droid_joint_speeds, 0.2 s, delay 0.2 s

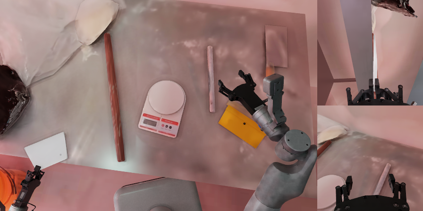R joints -4 9 34 -125 -3 49 51, 465 -326 210, 92 25 -29, 26 -97 -1, 70. L joints 23 29 -25 -69 -82 57 -53, 338 399 -1, 86 -51 0, 0 1 100, 2. Camera 230 -39 877, 28 -6 -96, -20 -98 0

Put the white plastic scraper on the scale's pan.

[0.00, 0.00, 0.00, 0.00, 0.00, 0.00, 0.00, 0.00, 0.05, -0.03, -0.10, -0.15, -0.10, 0.08, 0.17, 1.00]
